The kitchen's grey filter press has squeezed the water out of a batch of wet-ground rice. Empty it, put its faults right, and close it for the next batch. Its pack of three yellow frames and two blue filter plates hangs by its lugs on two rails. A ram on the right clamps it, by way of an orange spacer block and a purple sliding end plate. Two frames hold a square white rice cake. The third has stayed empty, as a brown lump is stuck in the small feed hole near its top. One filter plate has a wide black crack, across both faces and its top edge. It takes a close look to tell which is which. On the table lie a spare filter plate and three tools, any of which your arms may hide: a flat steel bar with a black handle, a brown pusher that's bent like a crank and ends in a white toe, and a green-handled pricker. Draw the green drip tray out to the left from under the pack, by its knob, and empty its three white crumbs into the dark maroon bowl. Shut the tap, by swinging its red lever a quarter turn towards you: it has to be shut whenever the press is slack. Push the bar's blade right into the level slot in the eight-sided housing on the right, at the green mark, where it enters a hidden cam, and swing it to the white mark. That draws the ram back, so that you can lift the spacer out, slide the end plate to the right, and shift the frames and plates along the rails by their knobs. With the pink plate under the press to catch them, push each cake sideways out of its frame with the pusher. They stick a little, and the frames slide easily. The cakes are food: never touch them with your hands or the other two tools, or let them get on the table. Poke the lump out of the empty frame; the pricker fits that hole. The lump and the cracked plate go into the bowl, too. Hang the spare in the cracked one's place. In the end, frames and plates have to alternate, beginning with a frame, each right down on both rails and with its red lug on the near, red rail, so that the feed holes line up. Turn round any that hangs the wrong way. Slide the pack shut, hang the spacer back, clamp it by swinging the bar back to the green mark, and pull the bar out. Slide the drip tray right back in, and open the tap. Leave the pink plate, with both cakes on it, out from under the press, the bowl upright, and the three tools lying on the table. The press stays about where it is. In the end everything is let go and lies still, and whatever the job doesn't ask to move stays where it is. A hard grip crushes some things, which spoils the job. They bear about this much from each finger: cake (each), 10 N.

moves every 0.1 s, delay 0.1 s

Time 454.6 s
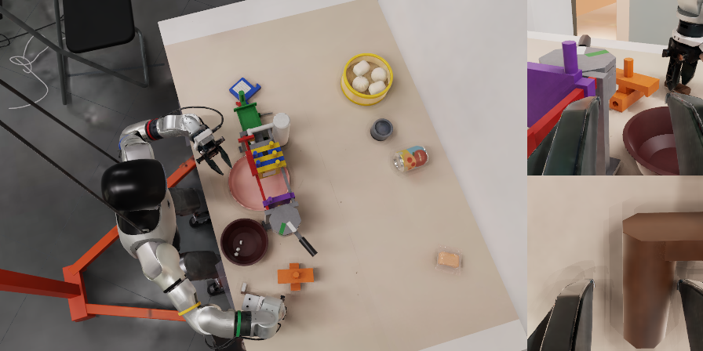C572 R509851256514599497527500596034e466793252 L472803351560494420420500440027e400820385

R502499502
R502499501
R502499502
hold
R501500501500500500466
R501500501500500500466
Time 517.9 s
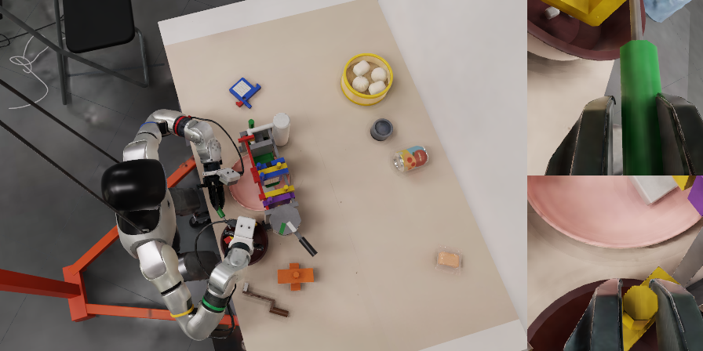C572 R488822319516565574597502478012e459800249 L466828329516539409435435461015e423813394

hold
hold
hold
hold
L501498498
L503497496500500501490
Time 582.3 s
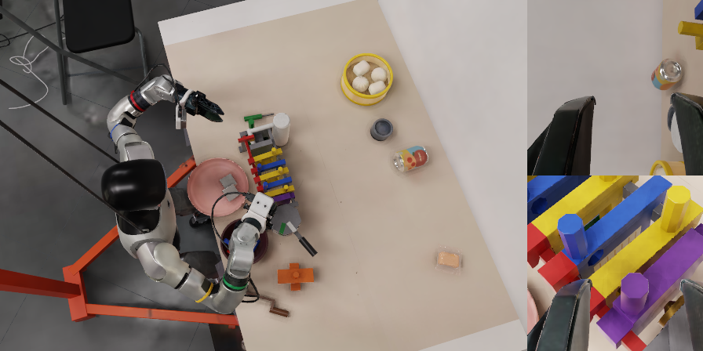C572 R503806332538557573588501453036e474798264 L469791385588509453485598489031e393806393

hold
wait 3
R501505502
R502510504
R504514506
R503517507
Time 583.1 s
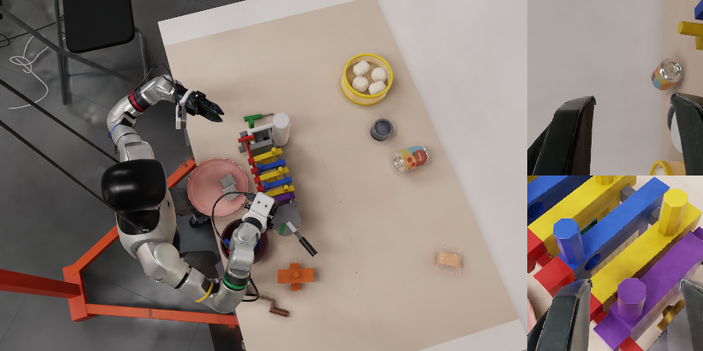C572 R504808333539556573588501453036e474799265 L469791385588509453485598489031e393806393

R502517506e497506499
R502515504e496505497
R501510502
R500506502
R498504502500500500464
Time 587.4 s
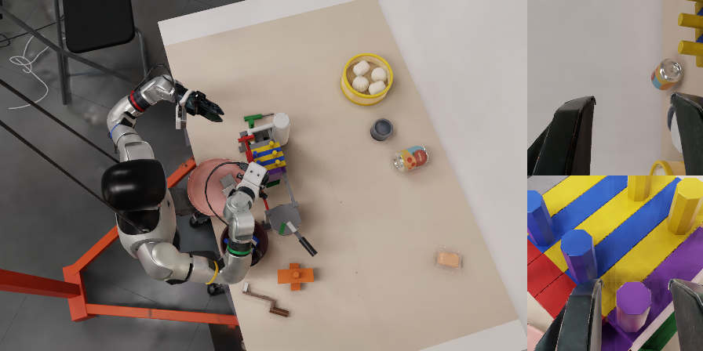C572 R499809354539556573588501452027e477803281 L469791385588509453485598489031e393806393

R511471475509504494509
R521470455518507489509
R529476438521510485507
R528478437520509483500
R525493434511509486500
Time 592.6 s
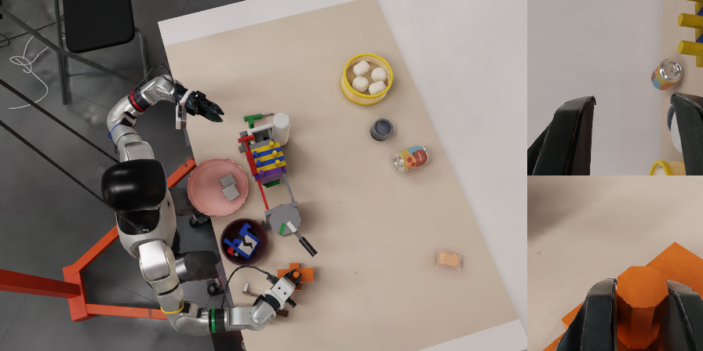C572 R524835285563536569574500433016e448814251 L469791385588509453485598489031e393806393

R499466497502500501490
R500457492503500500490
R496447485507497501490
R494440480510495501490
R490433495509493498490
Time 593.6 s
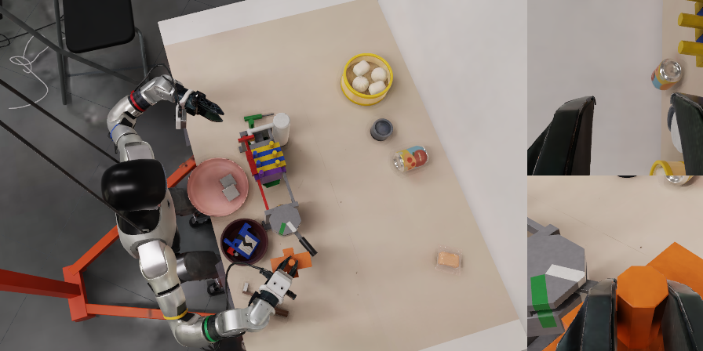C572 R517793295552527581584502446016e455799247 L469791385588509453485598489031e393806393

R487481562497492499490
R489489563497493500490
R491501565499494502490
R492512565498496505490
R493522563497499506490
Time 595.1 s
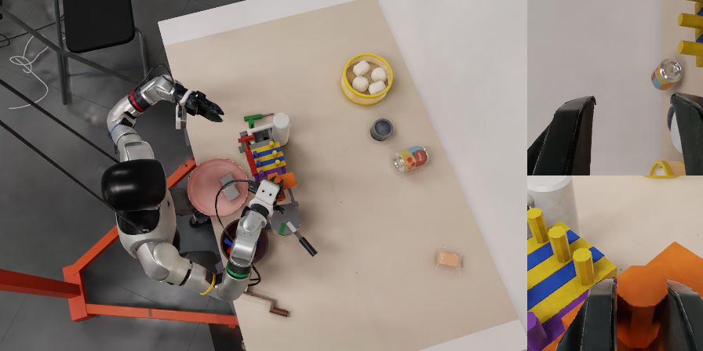C572 R510797344543536583588501453016e476802272 L469791385588509453485598489031e393806393

R500498501
hold
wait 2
R499504501
R498510501500501500490
R498515501
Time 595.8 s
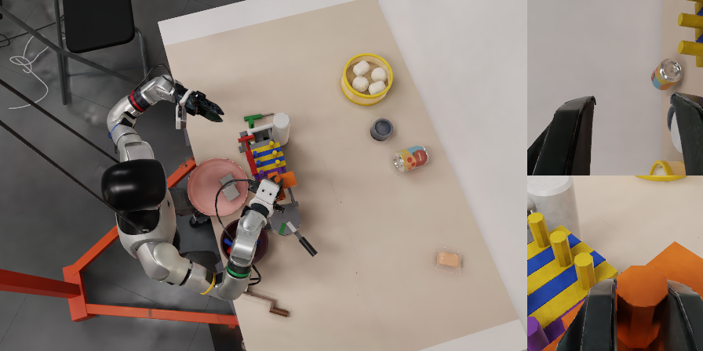C572 R509798345543535583589502454016e476803272 L469791385588509453485598489031e393806393

R500517500
R501515500
R500515500
R500510500
R500505500
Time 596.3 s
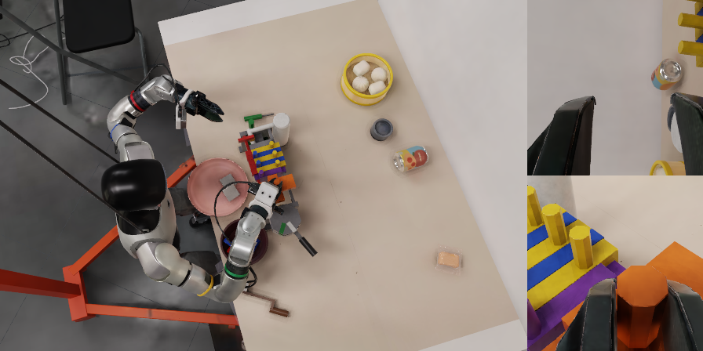C572 R509804344544536582588501452016e474806271 L469791385588509453485598489031e393806393

hold
R499502500
R499502500
R499502500
R500502500
hold
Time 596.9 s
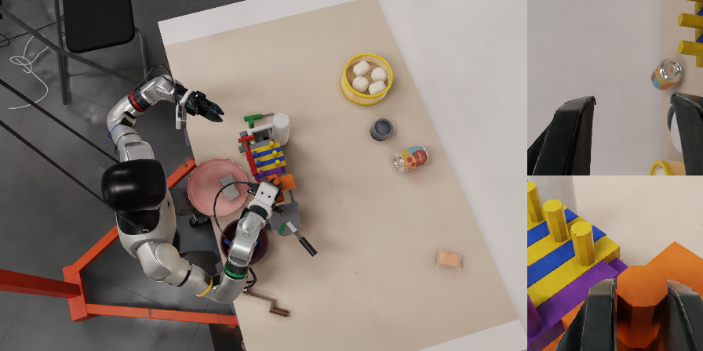C572 R509804345544535582588501452016e473807271 L469791385588509453485598489031e393806393

R500506499
R500510499
R500513500
R500512500500499500490
R500511500
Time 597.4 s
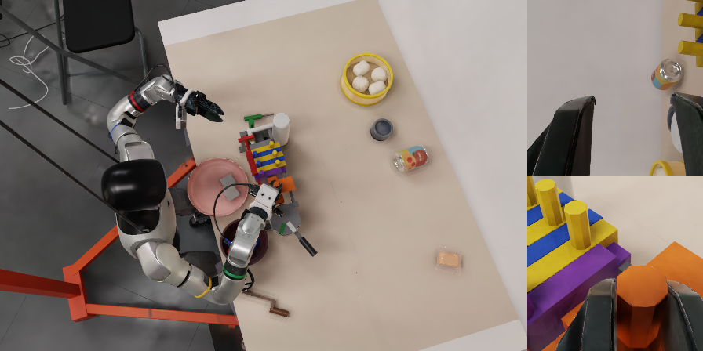C572 R509809344544536582588502452016e472809270 L469791385588509453485598489031e393806393

R500509500
R501508500
R501508500
R501505499
R501502500
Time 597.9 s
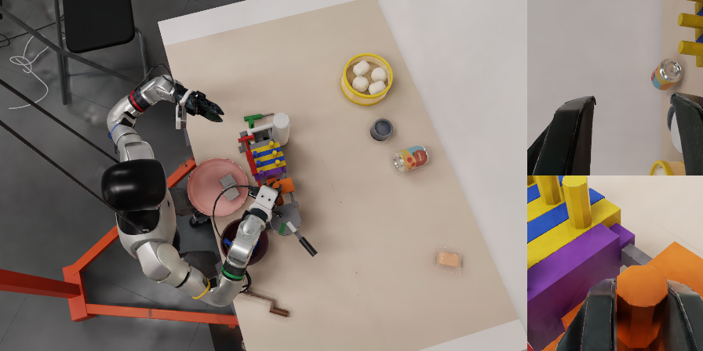C572 R509812345544535583588501453016e470810269 L469791385588509453485598489031e393806393

R500502499
R500502499
R500502499
R500502499
R500502499
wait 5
R500501500499500500519
R500501500500500500519
R500493499500500500514
R500482499
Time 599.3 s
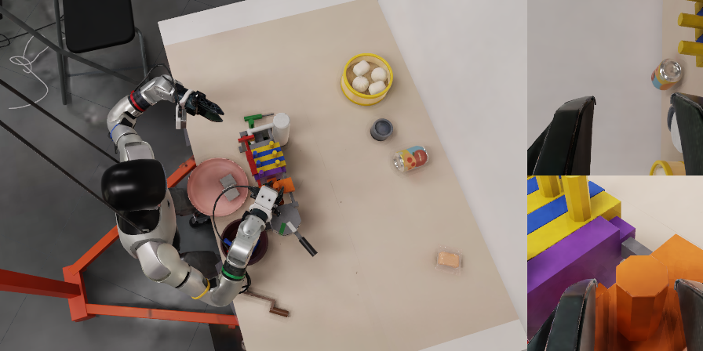C572 R509813344543537582588502453033e471810269 L469791385588509453485598489031e393806393

R499473498
R498469497501500498500
R499469482501498486506
R499471469502495475506
R502474459502496465500
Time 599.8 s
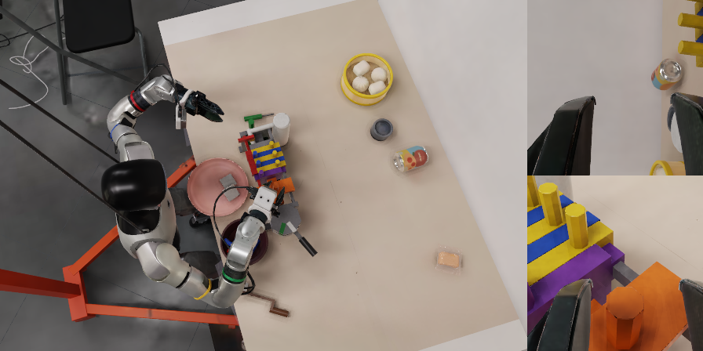C572 R509804337546533582588491454038e469807264 L469791385588509453485598489031e393806393

R502476459501497462500
R506481456497501460500
R508487454494505460500
R508498450488507463500
R509500447484508464500
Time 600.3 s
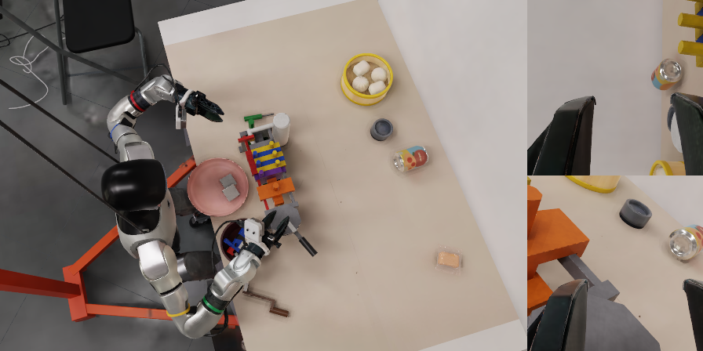C572 R513804316561513578571447453038e452807248 L469791385588509453485598489031e393806393

R511504450479506465500
R511508454477503467500
R514515464476499468500
R515521472476496469500
R518528482478493470500
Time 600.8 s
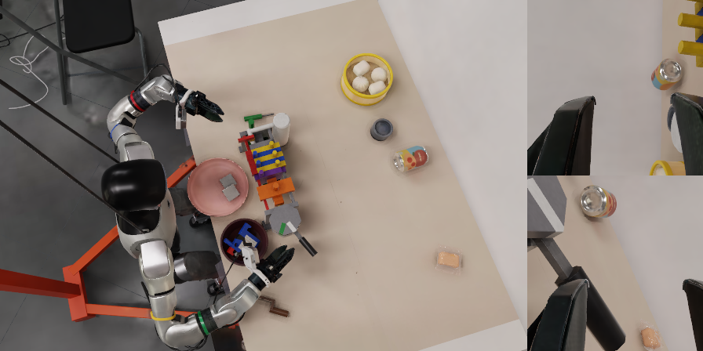C572 R519809296570505571532409475038e445807246 L469791385588509453485598489031e393806393

R518535489479491471500
R514536495483492479500
R509533497487493486500
R503519498493496493500
R500508499497498497500
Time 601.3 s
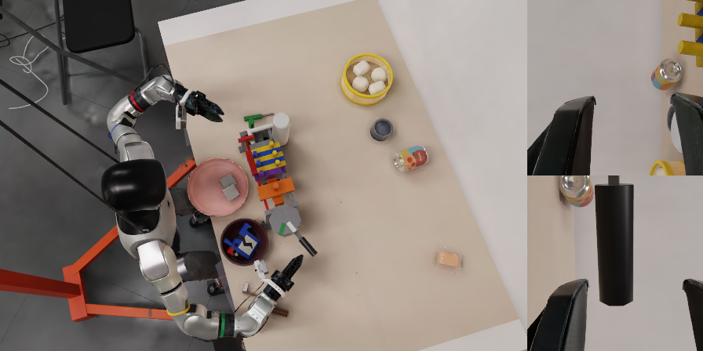C572 R526820294563501577502400500038e454810251 L469791385588509453485598489031e393806393

R498502500
hold
R499498501
R499497501
R500497501
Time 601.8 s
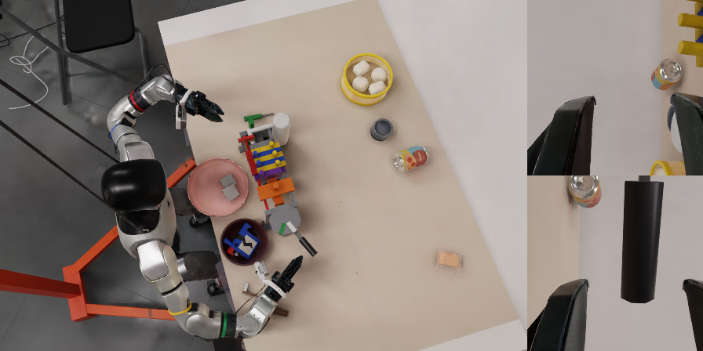C572 R525821294563502578502400501038e455810252 L469791385588509453485598489031e393806393

R500497501
hold
hold
hold
hold
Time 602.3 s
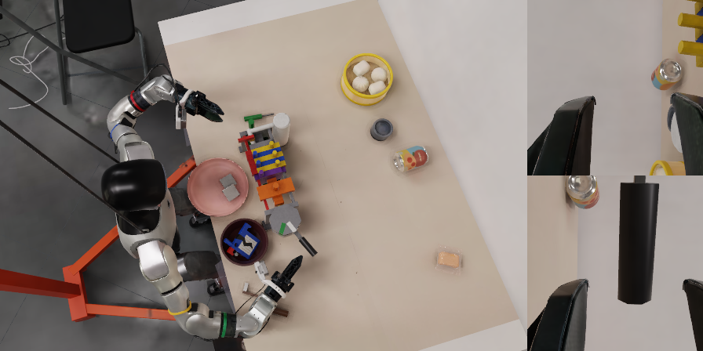C572 R525821294563501578502400500038e456810252 L469791385588509453485598489031e393806393

R504499505
R509499511
R513500515501500500500
R515502516
R513504514
R511505511
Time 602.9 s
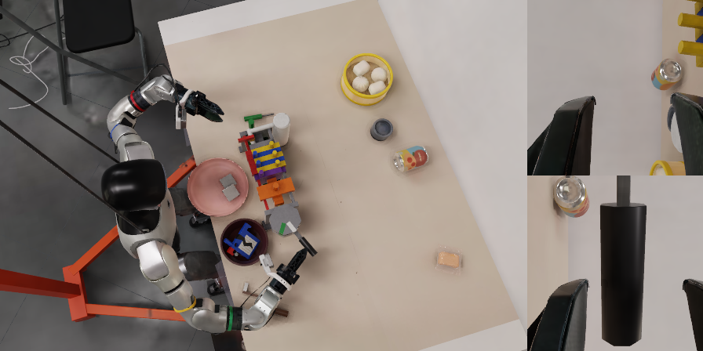C572 R530819301562498579501400497038e460810255 L469791385588509453485598489031e393806393

R506505505
R503504502
R501503500498500500461
R501502501499500500461
R501501501499500500476
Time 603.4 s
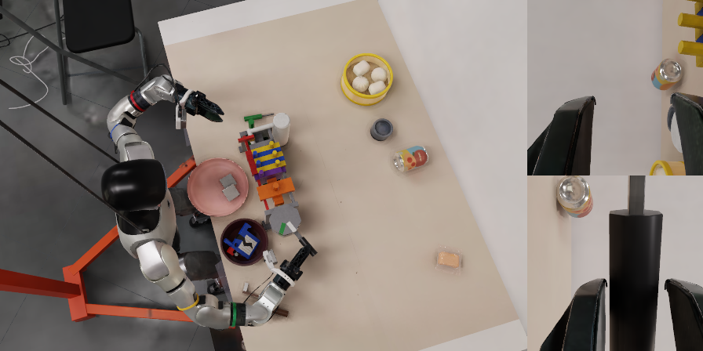C572 R531820302562500578501400498018e461811257 L469791385588509453485598489031e393806393

R501501500499500500483
R500501501499500500483
R500501501499500500483
hold
hold
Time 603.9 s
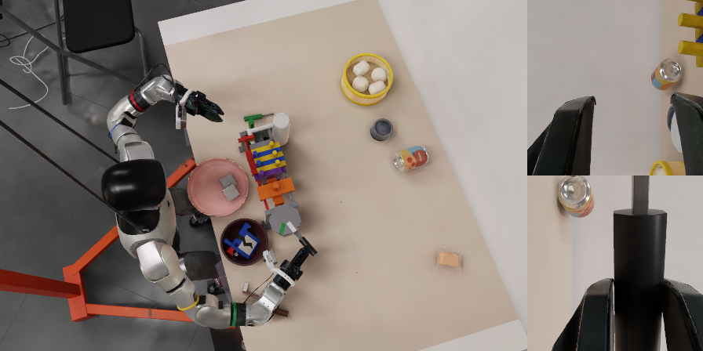C572 R531820302562500578501400499018e460811256 L469791385588509453485598489031e393806393

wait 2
R494501497500502500490
R488500493500505500490
R482499490500507500490
R478499489499508500490
R476498491499509500490
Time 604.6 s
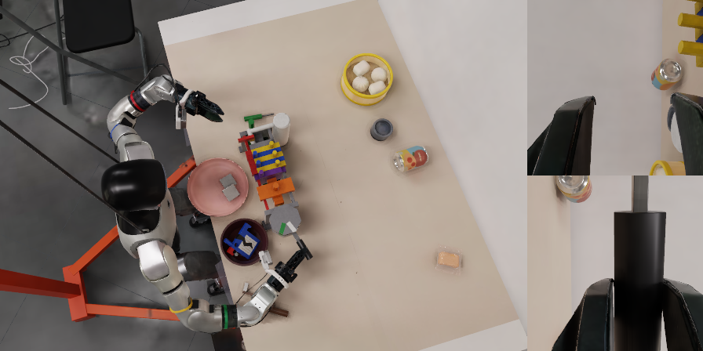C572 R527820298569498572501400497018e453813253 L469791385588509453485598489031e393806393

R475497493499509500490
R474497495499508500490
R474497497499508500490
R473499499499508500490
R473498501499509499490
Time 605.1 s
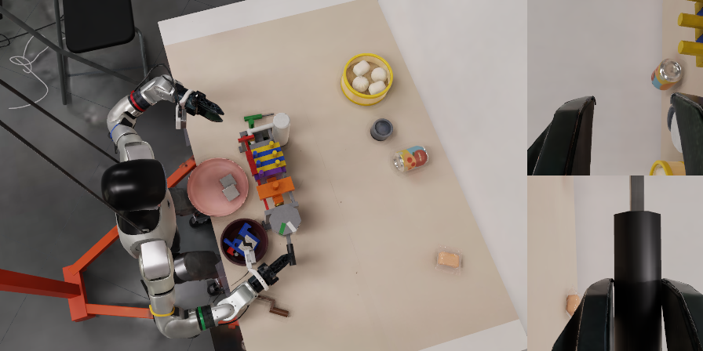C572 R517820295579500561502400498018e437816250 L469791385588509453485598489031e393806393

R474498504499508499490
R474499506498508500490
R477499508498506499490
R479499509499505499490
R481500509499503500490
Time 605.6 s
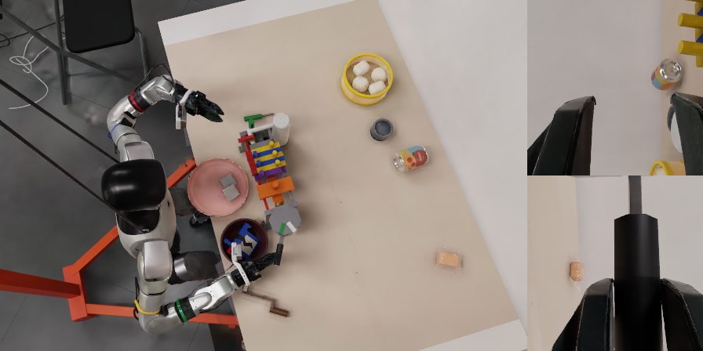C572 R508820296587500548501400499018e426819252 L469791385588509453485598489031e393806393

R482500510499502500490
R486500509
R490500508
R492501507
R492501507
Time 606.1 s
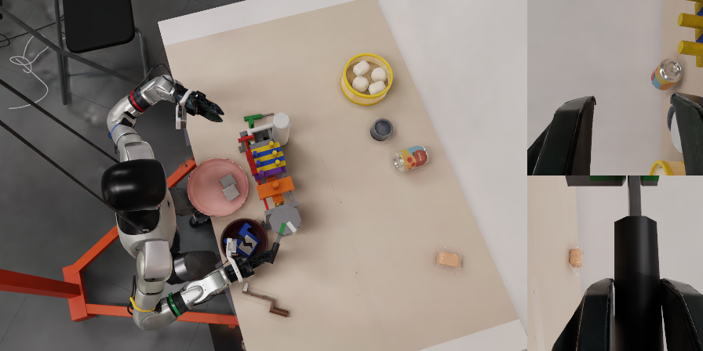C572 R506820297590500545500400500018e422821254 L469791385588509453485598489031e393806393

R492501507
R492501507501497501490
R492501506501497501490
R492501506501497501490
R493501507500497500490
R493501507500497500490
R493502506500497500490
R493501506501497501490
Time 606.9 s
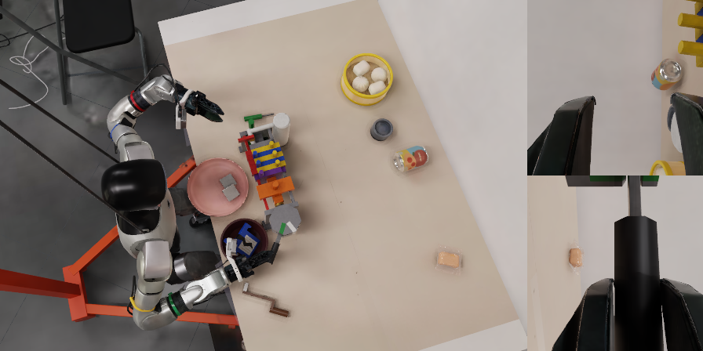C572 R506820297590500544500400500018e422820254 L469791385588509453485598489031e393806393

R494500506501497500490
R494500506500497500490
R497500505500496500490 L506504499493495503500
R500500504500495500490 L511509498485490505500
R503501501500493501490 L517513497478486509500
R506502499500493501490 L519514498474485510500
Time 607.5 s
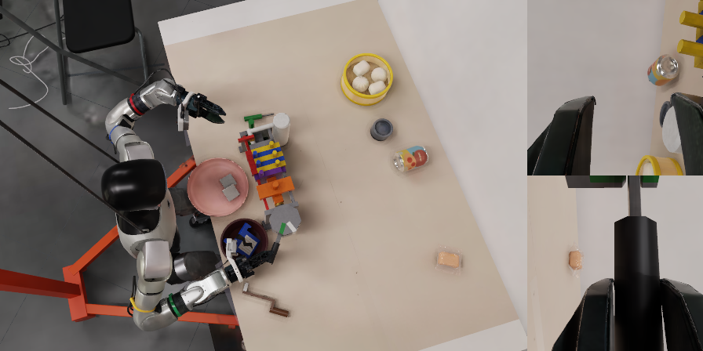C572 R506820297587500548501400500018e423819252 L472793385592506462481593469031e392807392

R502501494501496501490 L520510499472487512500
R499501488 L519506501470488513500
R494501479 L518501500469489515500
R492500472 L517499500468490516500
R491500468 L516500497469490518500
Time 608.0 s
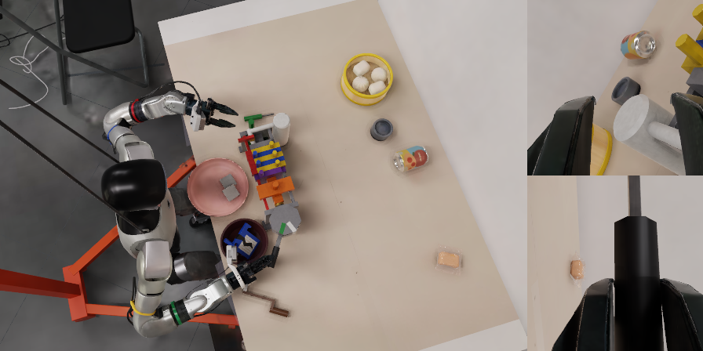C572 R505820291586500551501400499018e423815249 L480794385596511474474569433031e392805393

R492501467500501501490 L514501496470490518500
R501503469506506510490 L509509493471491520500
R510506471512511518490 L505516492472491522500
R517507477517514523490 L500524491473492524500
R518510480518515526490 L497529490475492524500
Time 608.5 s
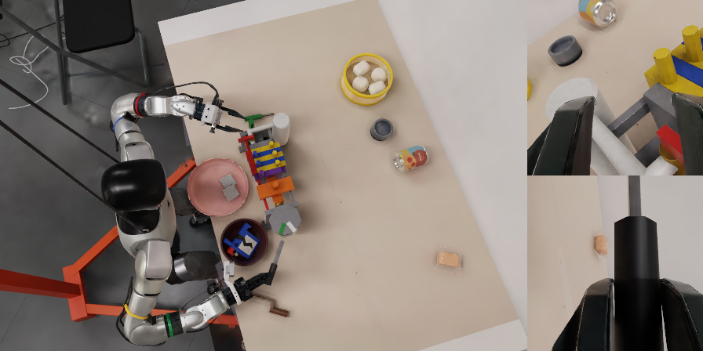C572 R506823280589511544518402487018e421810245 L484797381593529478470526408031e399799398

R518511487519515526490 L495527492480494520500
R518512491519515527490 L494524494484496517500
R516514496520514527490 L497513498492498509500
R514518498521512529490 L499505500496499504500
R512520498520511529490
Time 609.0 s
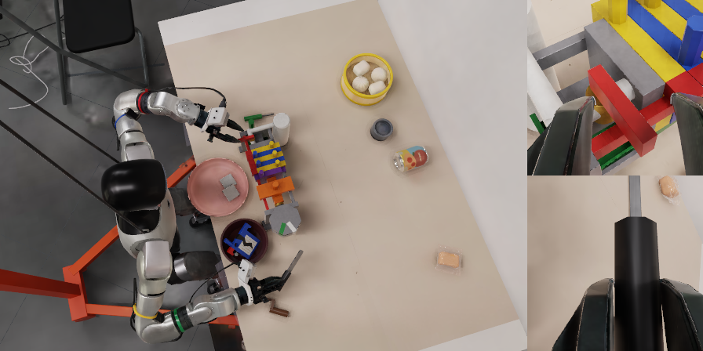C572 R514826278588533534546424454018e429813247 L482806378587543475472500404031e401797399

R511521498520511530490 L501499502
R509522496519511530490 L501499502
R509522496519512530490 L501499502
R509524498519513529490 L501499502
R509525499520514529490 L501499501
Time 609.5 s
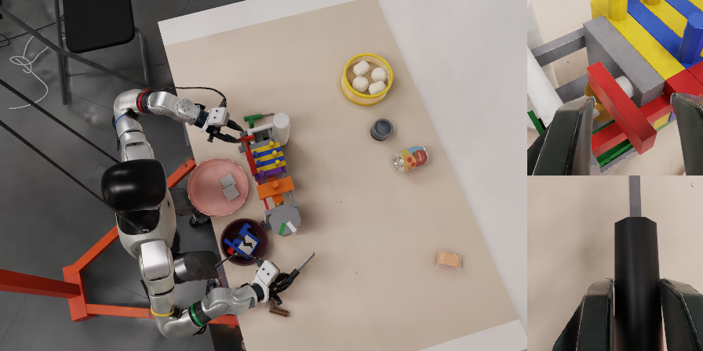C572 R520833280575556536561465428018e442816250 L482806378587543475472499404031e401797399

R507527502519513527490
R506530502518513526490
R504532501511509517490
R501535498505506510490
R500527497501502503490
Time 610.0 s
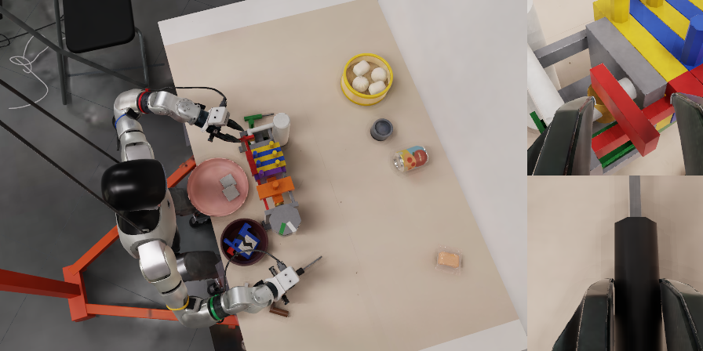C572 R522846283561568541554502416018e452817255 L482806378587543475473500404031e401796399

R502517497
R502508497
R502503497
R500502497499501500517
R500502497499501500517
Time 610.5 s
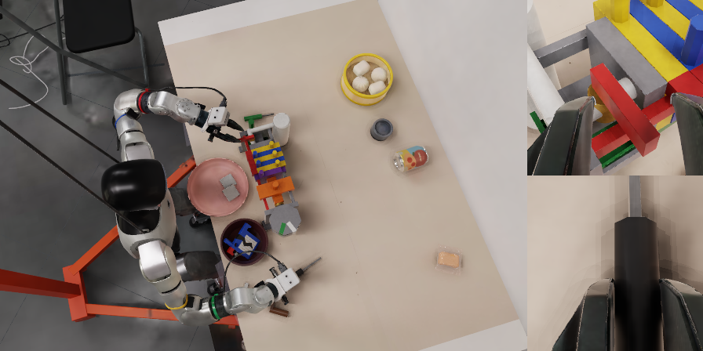C572 R522850283561568541554502416020e451819256 L482806378587543475473500404031e401796399

R500502497499501501513
R500501497
R500501497
R501499498
hold
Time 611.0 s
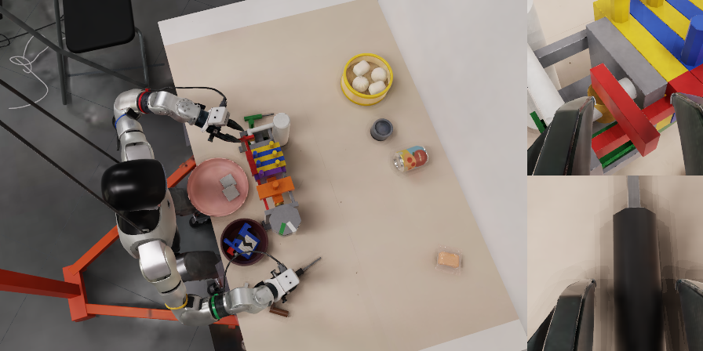C572 R522850282561568540554502416033e450819256 L482806378587543475473500404031e401796399

hold
hold
R499492498
R497486497
R495478498
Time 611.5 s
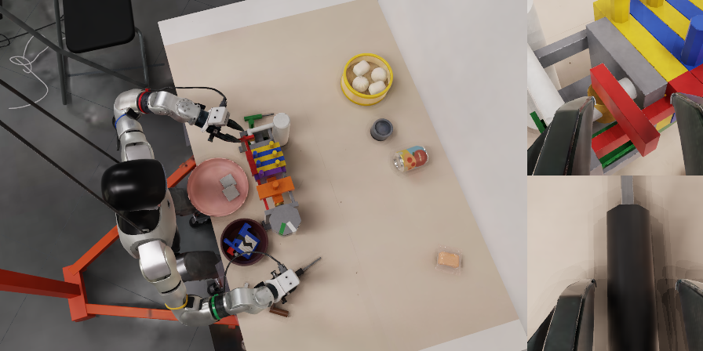C572 R522849281561569539553501415033e451818256 L482806378587543475473500404031e401796399

R494475499
R494479499
R495484499
R497491500
R499495501
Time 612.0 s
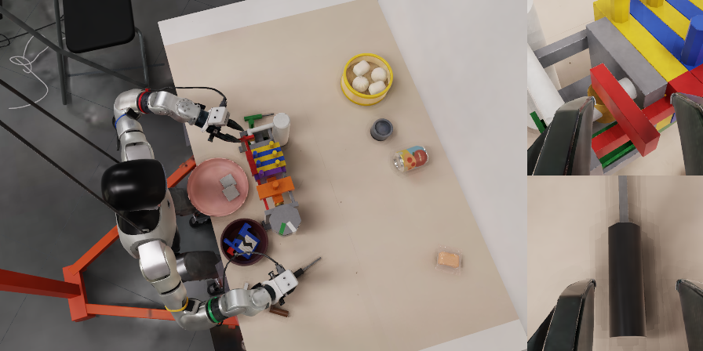C572 R520841280561569539553501415033e451816253 L482806378587543475473500404031e401796399

R500498501
hold
hold
hold
L505509499
L509519498500499500500
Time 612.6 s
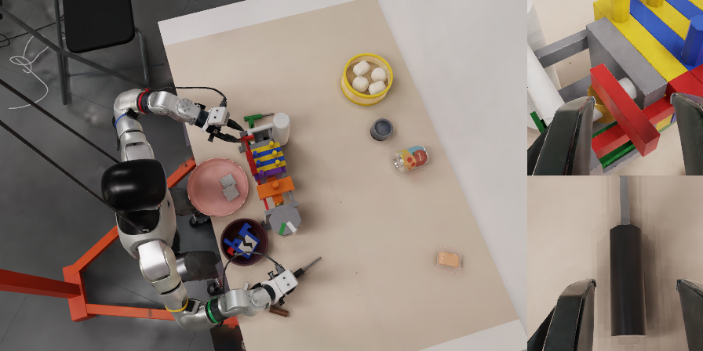C572 R520840280561569540553502415033e451816253 L483806378586544475472499404031e401797399

L509520499
L505517500
L502509500
L501503500
L499501504501504499500
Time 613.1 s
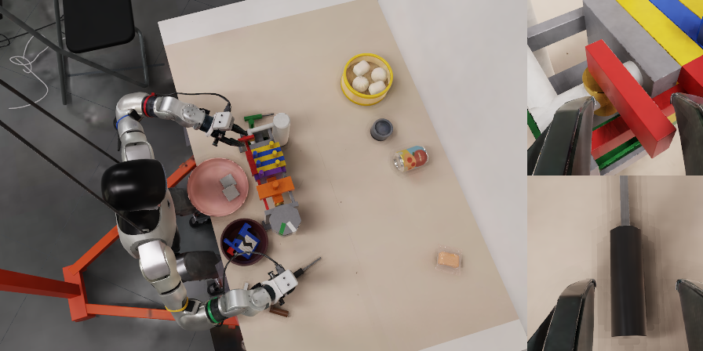C572 R520840280561569540553502415033e451816253 L485813378587544476474499403031e402799399

L498499508501508499500
L497499514501512499500
L498496517501515498500
L501497519501518498500
L504497519501519498500
